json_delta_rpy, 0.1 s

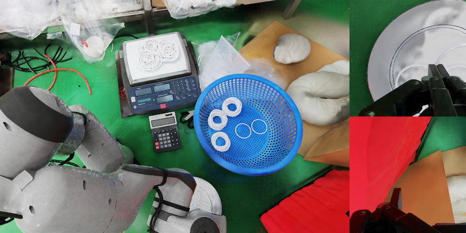R 348 -361 399, 48 -2 -88, -1 100 -3, 89. L 59 -79 80, 1 3 -100, 11 99 4, 5. Camera 55 3 963, 26 27 -93, 71 -71 0

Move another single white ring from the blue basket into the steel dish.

{"left": {"position": {"x": 0.0, "y": -0.5, "z": -7.0}, "grip": 0.00}}
